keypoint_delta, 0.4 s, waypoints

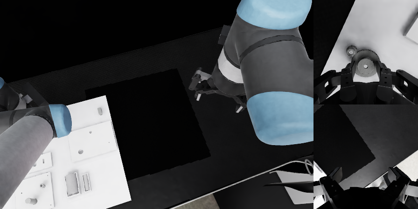R 143 481 244, 1 100 4, 94 1 -33, 85. L -400 737 274, 0 100 -1, 73 0 -68, 40. Camera 775, 0 90 44, 100 0 0

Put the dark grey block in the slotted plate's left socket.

R384571494498485538485494587 L481459491502499519498499484
